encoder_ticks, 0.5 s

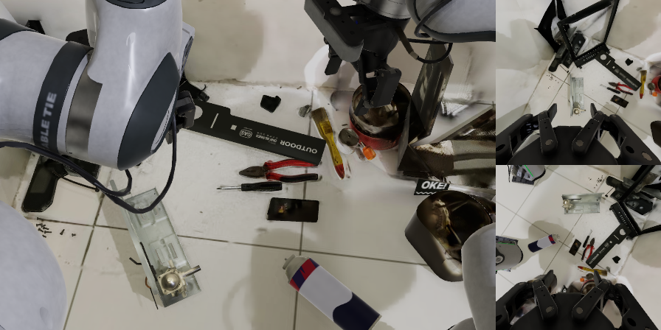R joints -99 57 113 -137 -39 104 -63, 418 -238 299, -7 21 -97, 98 20 -3, 89. L joints 2 -33 -35 -144 -8 122 -37, 368 85 332, 21 12 -97, 19 -98 -8, 76. Camera -79 32 976, 51 -12 -85, -22 -97 0
921,2692,3336,494,1605,3235,1330,89,2073,1673,1646,413,1959,3441,1627,76

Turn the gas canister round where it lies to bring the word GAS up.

871,2691,3392,568,1598,3143,1255,89,2145,1866,1510,561,2009,3370,1445,77
